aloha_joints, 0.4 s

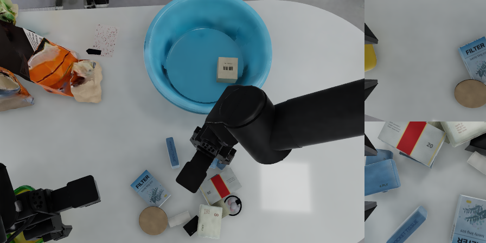R joints -94 -20 130 -110 -8 28 44, 334 -43 62, 0 2 -100, 50 87 2, 64. L joints 11 76 -16 -157 46 89 -10, 159 277 117, -1 -5 -100, -92 -39 2, 49. Camera 156 17 848, 30 2 -95, 5 -100 0
[0.199, 1.319, -0.283, -2.739, 0.809, 1.555, -0.167, 0.46, -1.633, -0.351, 2.276, -1.927, -0.133, 0.485, 0.773, 0.60]

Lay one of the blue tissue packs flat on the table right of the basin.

[0.199, 1.319, -0.283, -2.739, 0.809, 1.555, -0.167, 0.47, -1.612, -0.298, 2.328, -1.793, 0.045, 0.225, 0.789, 0.54]
